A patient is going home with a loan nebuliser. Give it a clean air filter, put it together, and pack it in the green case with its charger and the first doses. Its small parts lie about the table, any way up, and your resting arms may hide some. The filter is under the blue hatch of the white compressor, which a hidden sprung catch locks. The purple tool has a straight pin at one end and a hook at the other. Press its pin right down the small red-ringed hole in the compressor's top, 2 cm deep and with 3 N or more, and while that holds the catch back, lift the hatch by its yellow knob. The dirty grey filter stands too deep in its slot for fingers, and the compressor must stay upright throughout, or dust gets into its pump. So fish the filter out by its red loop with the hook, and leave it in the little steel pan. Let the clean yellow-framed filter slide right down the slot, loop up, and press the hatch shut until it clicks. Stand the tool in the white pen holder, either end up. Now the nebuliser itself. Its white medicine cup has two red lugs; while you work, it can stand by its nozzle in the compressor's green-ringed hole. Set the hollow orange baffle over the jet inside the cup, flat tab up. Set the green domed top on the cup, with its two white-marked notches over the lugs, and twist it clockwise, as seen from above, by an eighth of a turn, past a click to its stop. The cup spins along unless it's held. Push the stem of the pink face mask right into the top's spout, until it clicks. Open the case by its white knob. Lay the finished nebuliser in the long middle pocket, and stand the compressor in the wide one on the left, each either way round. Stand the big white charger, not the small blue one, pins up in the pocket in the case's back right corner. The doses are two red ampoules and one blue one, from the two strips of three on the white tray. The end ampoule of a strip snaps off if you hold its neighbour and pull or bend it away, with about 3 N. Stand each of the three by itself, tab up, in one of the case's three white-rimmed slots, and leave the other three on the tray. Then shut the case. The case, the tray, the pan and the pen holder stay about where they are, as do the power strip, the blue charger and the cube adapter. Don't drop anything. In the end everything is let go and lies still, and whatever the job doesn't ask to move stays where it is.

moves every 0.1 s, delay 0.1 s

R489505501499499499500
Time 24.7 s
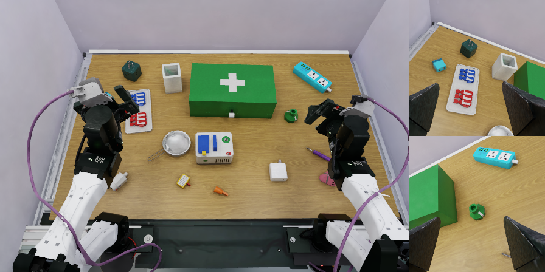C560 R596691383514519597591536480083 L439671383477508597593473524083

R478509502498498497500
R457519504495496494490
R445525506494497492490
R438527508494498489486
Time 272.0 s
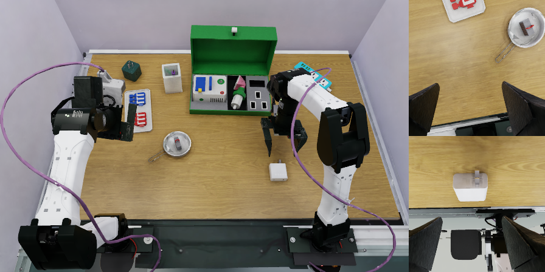C560 R567720360500594466600500499078 L442690364509582557599500484082

hold
hold
hold
hold
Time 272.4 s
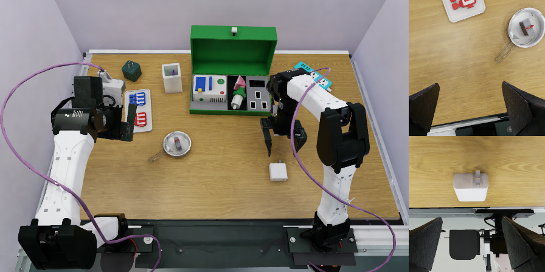C560 R567720360500594466600500501078 L442690364509582557599500484082

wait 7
R509498509503503499500
R519497518506506499500
R532494531511510499500
R544492543516513499500
R541490544517512498500
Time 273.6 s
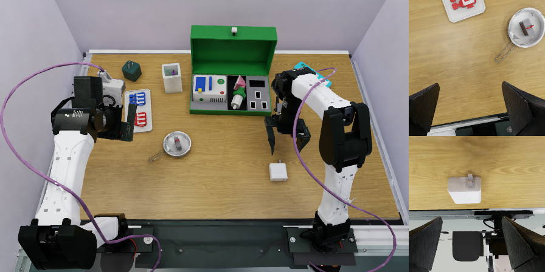C560 R573720363498595470600499493078 L442690364509582557599500484082

R533489540517509498500
R518489528513504499500
R509490519509501499500
R505490515507500500500
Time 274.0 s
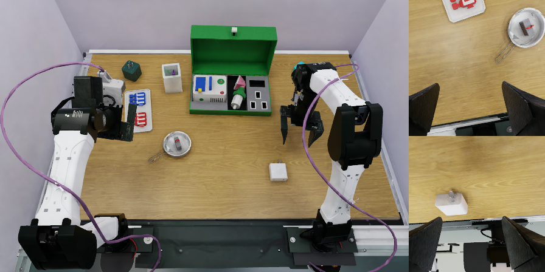C560 R580720370498598478599499486078 L442690364509582557599500484082

R504490514507501500500
R504491512506501500500
R504492511506501499500
R504492510505501499500
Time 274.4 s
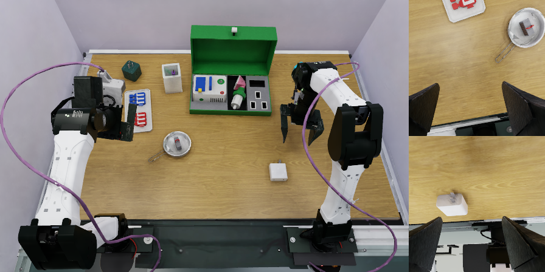C560 R581719372498598481599500486078 L442690364509582557599500484082

R503494507504501499500
R502497504
hold
hold
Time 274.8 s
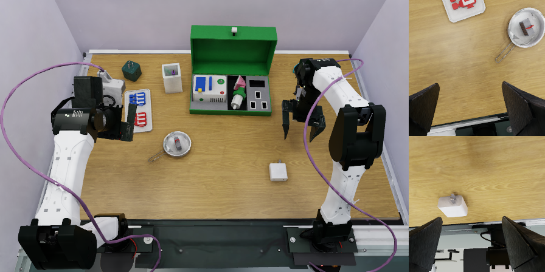C560 R582717373498599484599499485078 L442690364509582557599500484082

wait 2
R490502490496497501500
R481503482493495501500
R466506469488491501500
R455508456484488501500
R457509453482489501500
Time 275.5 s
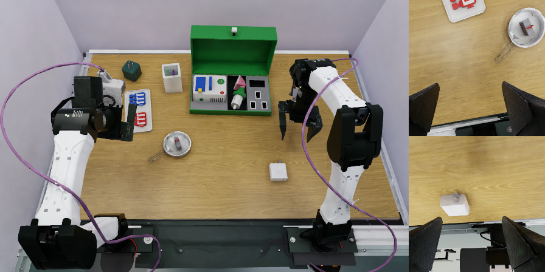C560 R573718369501598480600498496078 L442690364509582557599500484082

R466508456483493501500
R481505469486498501500
R492505477489502501500
R496505481490502500500
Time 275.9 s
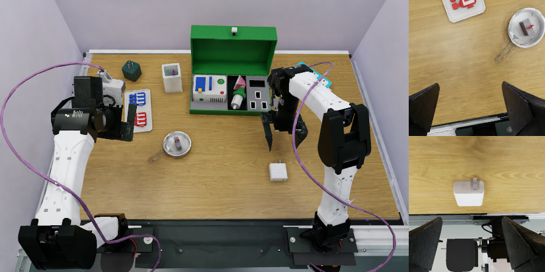C560 R568718364502597475600499502078 L442690364509582557599500484082

R496506483491502500500
R496505483491502500500
R496505483491502500500
R497505485492502500500
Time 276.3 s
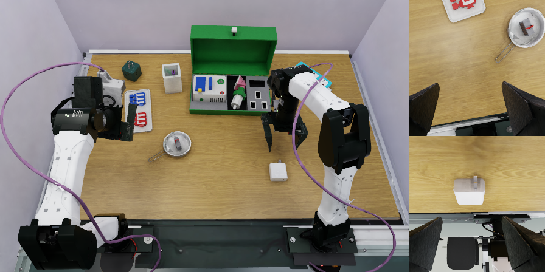C560 R567719362501596472600499501078 L442690364509582557599500484082

R498504490494501500500
R498504495496501500500
R499503498
R499503499
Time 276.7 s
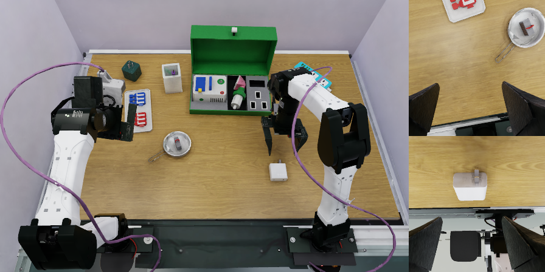C560 R567719360500594467600500499078 L442690364509582557599500484082

hold
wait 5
R501500500501498500500
hold
hold
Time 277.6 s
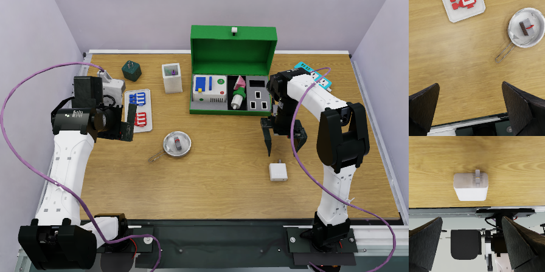C560 R567720359501594466600499500078 L442690364509582557599500484082

hold
R501499502
hold
hold
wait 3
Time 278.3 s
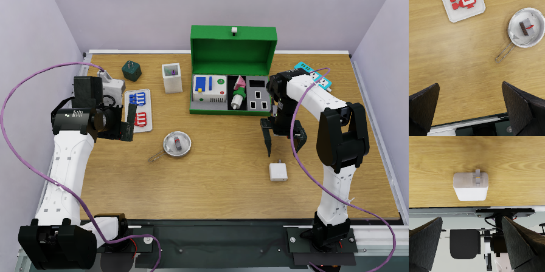C560 R567720359501594466600500500078 L442690364509582557599500484082

hold
hold
hold
hold
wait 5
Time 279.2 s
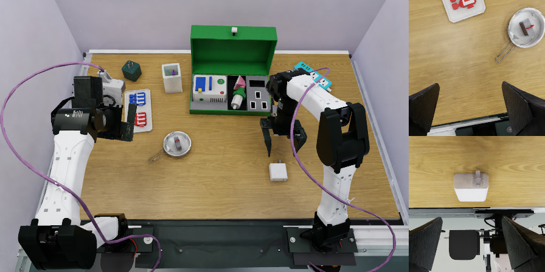C560 R567720360500594467600500501078 L442690364509582557599500484082

hold
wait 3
R500511497
R500521494
R500533490
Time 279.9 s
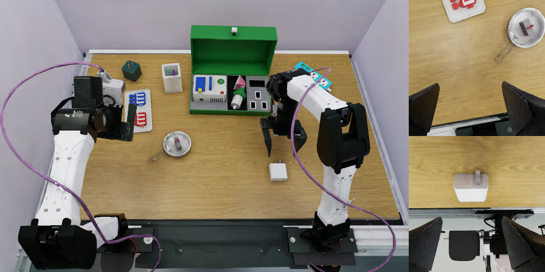C560 R567722358501594466600500501078 L442690364509582557599500484082

R499539491
R497536495
R497530499503501501500
R496523502503502501500
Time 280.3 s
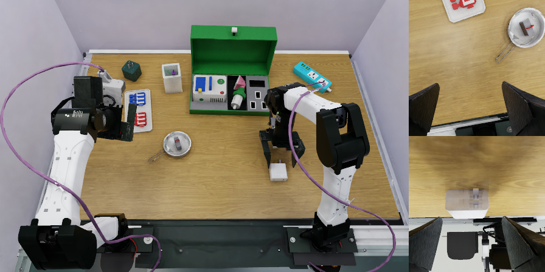C560 R567732354502594465600499502078 L442690364509582557599500484082

R497518502502502501500
R497513501
R497509501
R498506500499502500482
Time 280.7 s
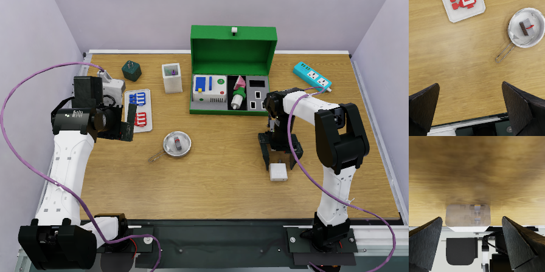C560 R567735355501595468600500503076 L442690364509582557599500484082

R498505499499502500482
R498505499498503500487
R499505498498503499500
R499504498498502499500
